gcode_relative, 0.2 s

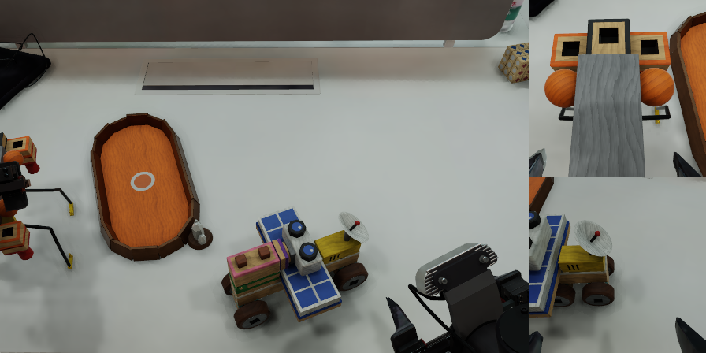R 237 -178 168, 83 29 -48, 39 -91 12, 85. L 390 400 167, 68 16 -72, 22 -97 0, 80. Camera -1 3 698, 61 1 -79, 0 -100 -2

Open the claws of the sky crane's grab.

T1 G91 G1 X0.0 Y0.0 Z0.0 A0.0 B0.0 C0.0 S86.4
T2 G91 G1 X0.6 Y-0.3 Z-0.4 A0.0 B0.0 C0.0 S75.5
